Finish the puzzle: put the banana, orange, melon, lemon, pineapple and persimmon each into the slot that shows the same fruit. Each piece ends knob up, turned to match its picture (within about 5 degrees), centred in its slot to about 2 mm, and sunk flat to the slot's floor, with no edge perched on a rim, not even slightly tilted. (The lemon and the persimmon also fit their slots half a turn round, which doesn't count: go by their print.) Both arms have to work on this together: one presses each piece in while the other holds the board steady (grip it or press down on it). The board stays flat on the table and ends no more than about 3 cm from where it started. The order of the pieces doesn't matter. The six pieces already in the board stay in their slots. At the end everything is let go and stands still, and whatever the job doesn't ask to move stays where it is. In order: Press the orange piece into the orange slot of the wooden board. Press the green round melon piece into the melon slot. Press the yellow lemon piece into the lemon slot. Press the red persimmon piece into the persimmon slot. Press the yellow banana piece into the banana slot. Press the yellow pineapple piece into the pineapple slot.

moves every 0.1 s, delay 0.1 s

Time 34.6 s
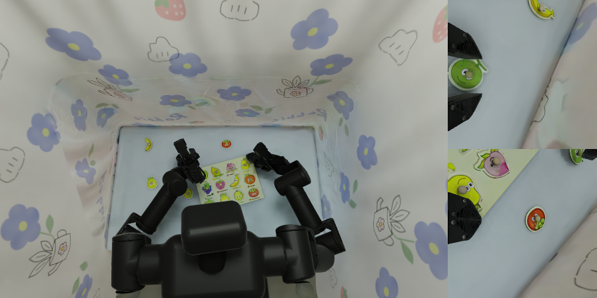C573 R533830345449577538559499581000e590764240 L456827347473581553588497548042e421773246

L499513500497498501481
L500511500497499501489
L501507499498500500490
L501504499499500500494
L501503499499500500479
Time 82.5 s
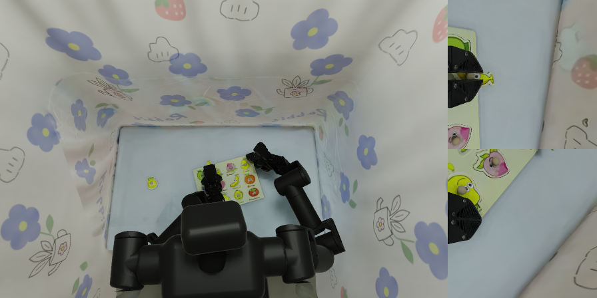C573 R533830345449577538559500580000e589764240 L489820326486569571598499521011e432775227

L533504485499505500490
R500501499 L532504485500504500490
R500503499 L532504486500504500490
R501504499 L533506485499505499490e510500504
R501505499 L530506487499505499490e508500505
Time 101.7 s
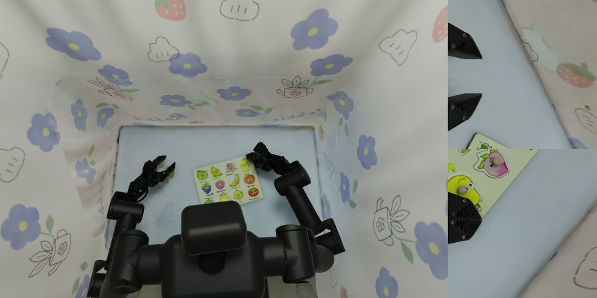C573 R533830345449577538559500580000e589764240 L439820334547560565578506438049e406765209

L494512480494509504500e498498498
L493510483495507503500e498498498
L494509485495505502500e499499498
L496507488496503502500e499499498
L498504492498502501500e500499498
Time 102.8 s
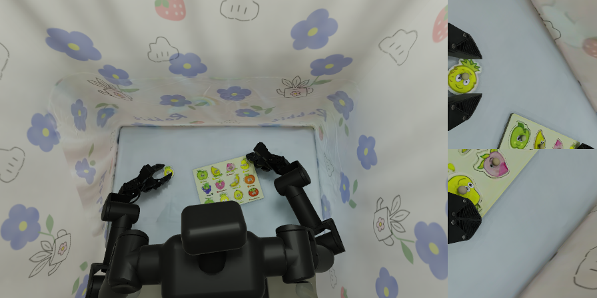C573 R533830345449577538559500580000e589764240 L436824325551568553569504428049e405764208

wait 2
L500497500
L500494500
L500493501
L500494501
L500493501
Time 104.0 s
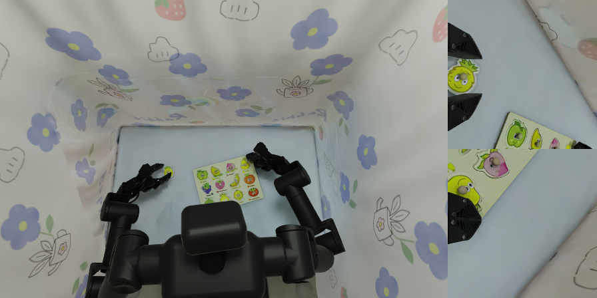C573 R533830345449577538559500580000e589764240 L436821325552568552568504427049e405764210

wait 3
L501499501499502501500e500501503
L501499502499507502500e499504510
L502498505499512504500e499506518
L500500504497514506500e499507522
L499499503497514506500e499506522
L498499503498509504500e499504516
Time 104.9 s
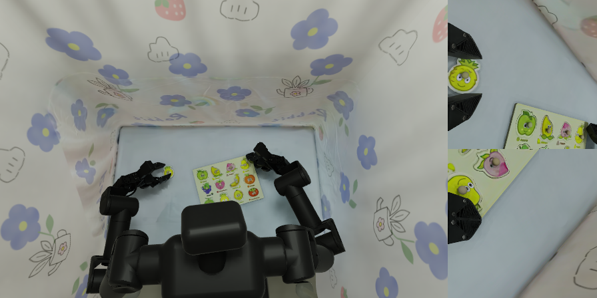C573 R533830345449577538559500580000e589764240 L437821325555574538552504415049e404765214

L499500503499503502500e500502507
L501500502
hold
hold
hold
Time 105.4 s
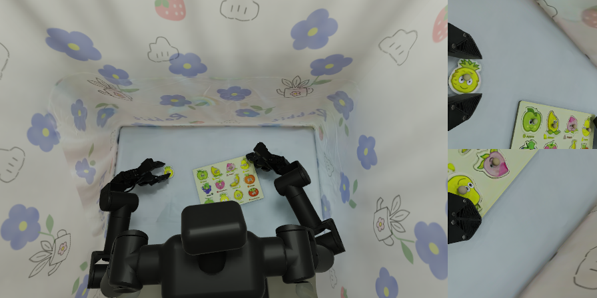C573 R533830345449577538559500580000e589764240 L436821326555576536550505413049e404766218

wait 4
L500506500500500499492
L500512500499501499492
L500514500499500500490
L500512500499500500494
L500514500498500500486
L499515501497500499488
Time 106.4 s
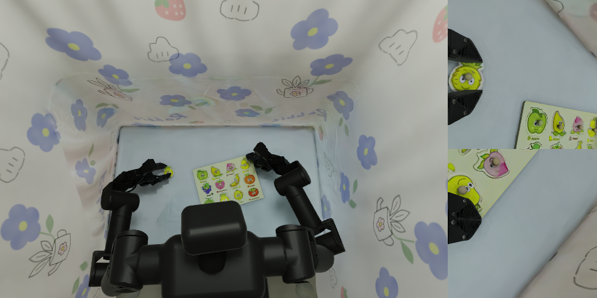C573 R533830345449577538559500580000e589764240 L436828326556576533549502413033e405767219

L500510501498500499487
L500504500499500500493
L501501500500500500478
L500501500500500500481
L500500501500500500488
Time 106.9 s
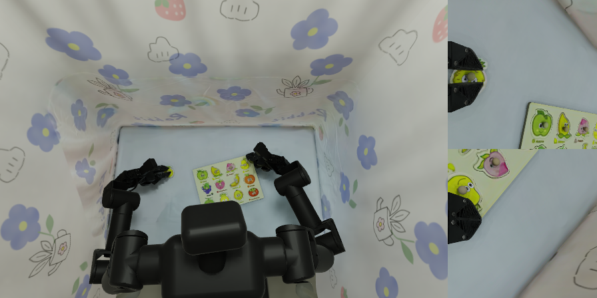C573 R533830345449577538559500580000e589764240 L436830326556576532549500413010e405767220

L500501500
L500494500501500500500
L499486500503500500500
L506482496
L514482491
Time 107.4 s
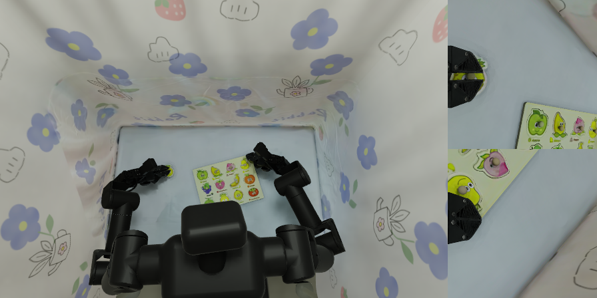C573 R533830345449577538559500580000e589764240 L437825326556576534550503413011e406767219

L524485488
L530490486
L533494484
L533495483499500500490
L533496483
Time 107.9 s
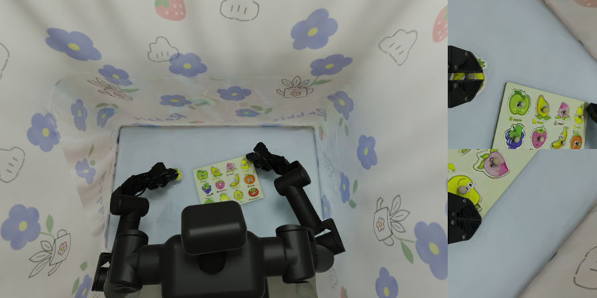C573 R533830345449577538559500580000e589764240 L451820319555576534550503413011e410767213

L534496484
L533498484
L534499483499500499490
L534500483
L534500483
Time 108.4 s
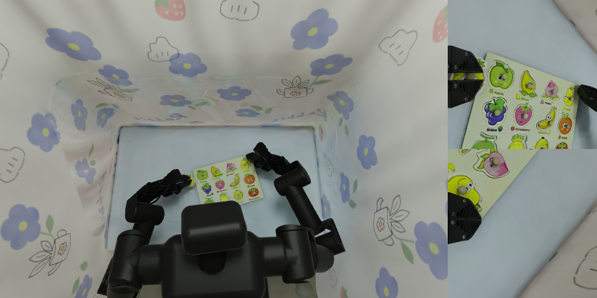C573 R533830345449577538559500580000e589764240 L467819311555576534550502414011e415768208

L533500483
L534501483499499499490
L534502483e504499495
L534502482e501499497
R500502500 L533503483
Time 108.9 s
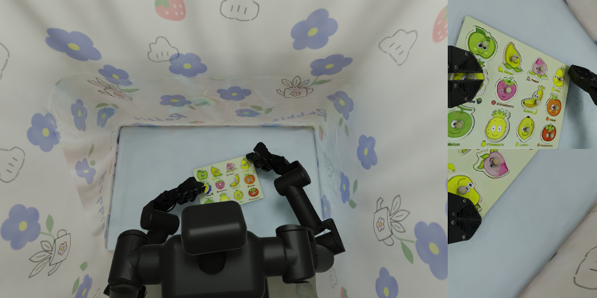C573 R533830345449577538559500580000e589764240 L482820303555576535552502414011e421768204

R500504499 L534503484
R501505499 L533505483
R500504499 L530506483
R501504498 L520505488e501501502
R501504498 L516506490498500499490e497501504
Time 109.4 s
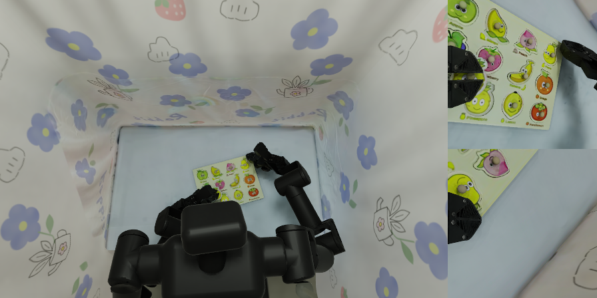C573 R533830345448576539559499581000e589764240 L497822296555576534552501414011e425768202

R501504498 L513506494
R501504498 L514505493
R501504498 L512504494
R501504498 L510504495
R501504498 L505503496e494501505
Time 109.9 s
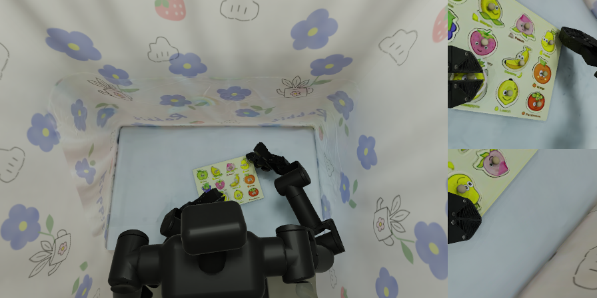C573 R533830345448576539559499581000e589764240 L503824293556576534552500414011e426769203

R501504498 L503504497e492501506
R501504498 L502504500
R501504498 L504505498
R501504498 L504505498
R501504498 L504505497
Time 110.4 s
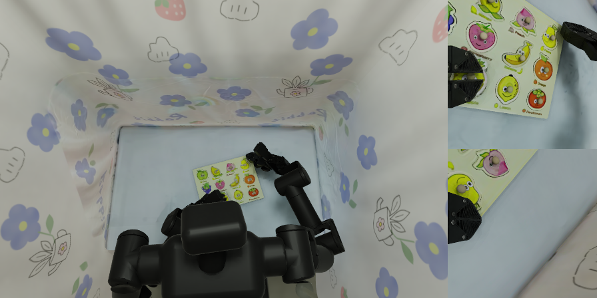C573 R533830345448576539559499581000e589764240 L504826293555576534552501414011e425769204

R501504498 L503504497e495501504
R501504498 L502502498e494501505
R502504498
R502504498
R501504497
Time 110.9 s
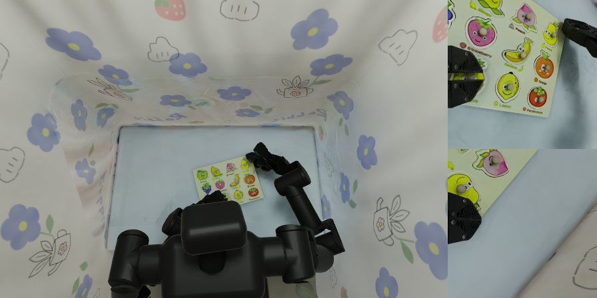C573 R533830345448576539559499581000e589764240 L505827292556576533552500414011e424769205

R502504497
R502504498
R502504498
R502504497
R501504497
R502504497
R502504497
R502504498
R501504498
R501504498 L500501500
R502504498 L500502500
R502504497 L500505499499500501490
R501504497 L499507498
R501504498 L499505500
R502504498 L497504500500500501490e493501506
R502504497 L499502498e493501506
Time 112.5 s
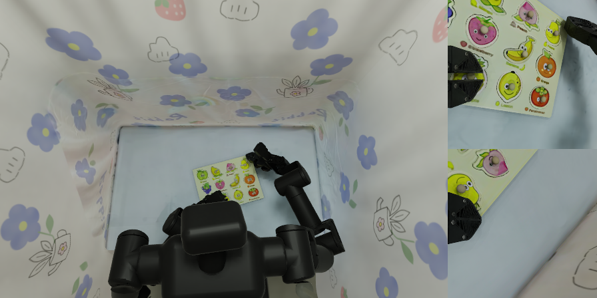C573 R533830345448576539559499581000e589764240 L505829292555577533552500414011e424769205

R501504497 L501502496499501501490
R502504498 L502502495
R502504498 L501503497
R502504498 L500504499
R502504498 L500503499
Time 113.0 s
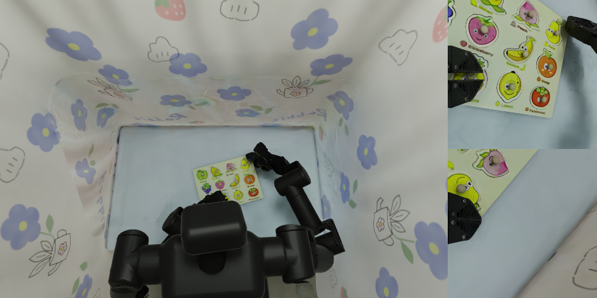C573 R533830345448576539559499581000e589764240 L505829292555577533551500414011e422770207

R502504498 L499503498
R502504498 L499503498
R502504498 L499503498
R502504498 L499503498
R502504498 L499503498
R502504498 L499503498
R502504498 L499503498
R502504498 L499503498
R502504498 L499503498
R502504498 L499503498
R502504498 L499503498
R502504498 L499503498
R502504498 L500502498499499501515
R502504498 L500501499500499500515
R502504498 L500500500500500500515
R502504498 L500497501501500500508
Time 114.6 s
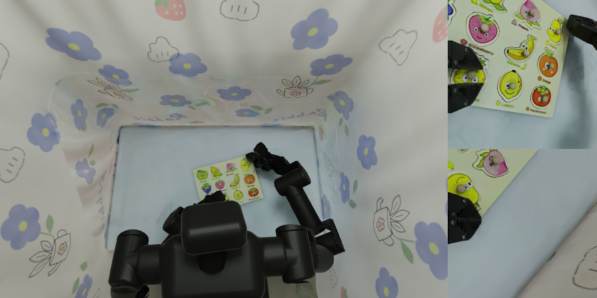C573 R533830345448576539559499581000e589764239 L505830292555577532551499414024e422770207

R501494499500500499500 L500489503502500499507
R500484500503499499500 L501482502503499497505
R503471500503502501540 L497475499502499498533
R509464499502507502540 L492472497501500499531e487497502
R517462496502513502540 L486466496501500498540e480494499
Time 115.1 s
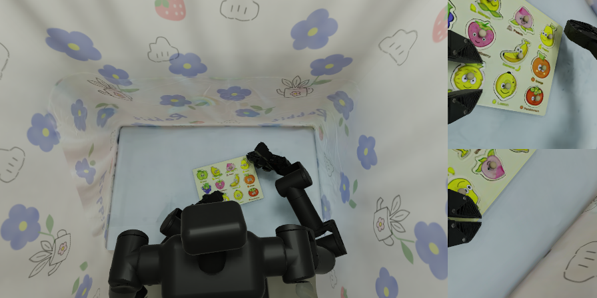C573 R536819344451575544565498576031e589764235 L502820291556575534552500414058e418767205

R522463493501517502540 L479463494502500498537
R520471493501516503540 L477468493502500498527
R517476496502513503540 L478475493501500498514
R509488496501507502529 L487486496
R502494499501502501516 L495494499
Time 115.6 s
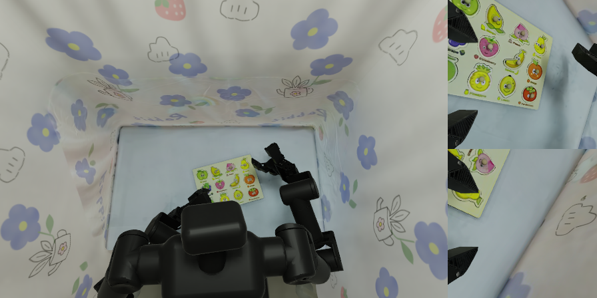C573 R545809341460574554580499560084e586765228 L493808288558573535552500414090e411764203

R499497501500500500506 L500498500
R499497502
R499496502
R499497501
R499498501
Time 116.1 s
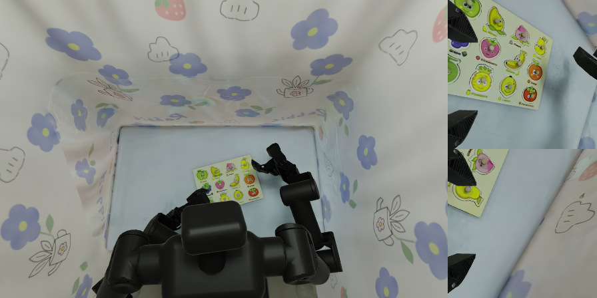C573 R545809341460574554580499560090e586765227 L493808288558573535552499414090e410763202

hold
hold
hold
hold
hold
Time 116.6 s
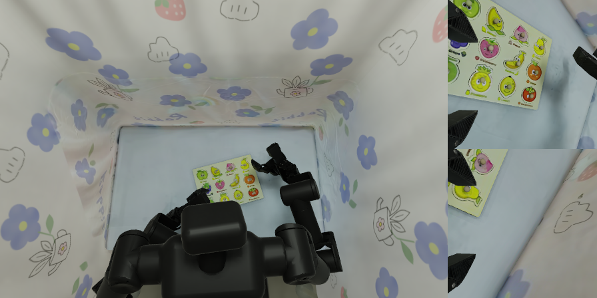C573 R544809342460574554580499560090e586765227 L494808288559573535552500414090e410763202

hold
hold
hold
hold
hold
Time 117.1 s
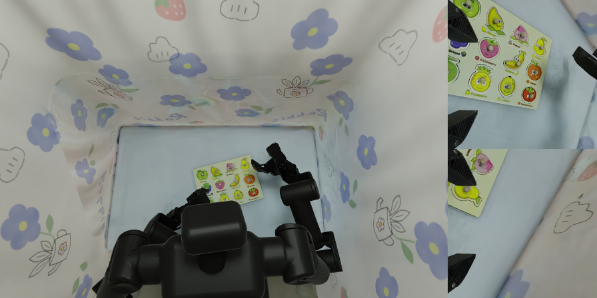C573 R544809342460574554580499560090e586765227 L493808288559573535552500414090e410763202

hold
hold
hold
hold
hold
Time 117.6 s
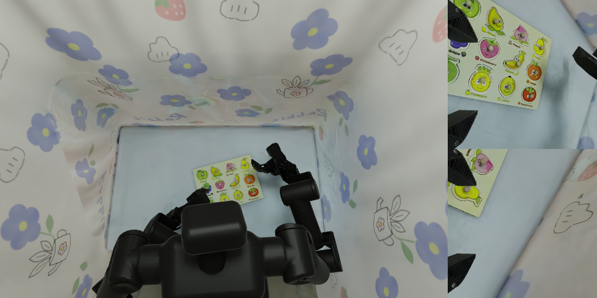C573 R544809342460574554580499560090e586765227 L493808288559573535552500414090e410763202

done
